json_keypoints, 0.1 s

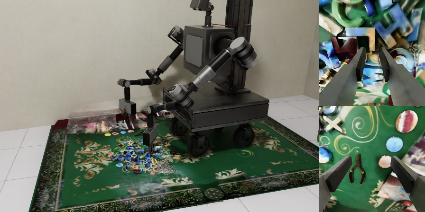R 460 -283 113, 0 0 -100, 35 -94 0, 54. L 393 39 25, 0 -1 -100, -63 -77 1, 18. Camera 904 1614 945, -32 -88 -34, -94 34 0
{"right": {"points": [459.4, -282.5, 233.0, 447.0, -247.8, 112.9, 472.7, -317.7, 113.1]}, "left": {"points": [393.1, 40.0, 145.2, 380.7, 24.2, 25.4, 404.8, 53.6, 25.1]}}

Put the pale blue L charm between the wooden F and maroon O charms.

{"right": {"points": [456.1, -283.8, 230.4, 444.7, -249.6, 110.2, 469.7, -319.0, 110.7]}, "left": {"points": [394.6, 39.9, 144.2, 381.7, 23.9, 24.4, 406.1, 53.7, 24.0]}}
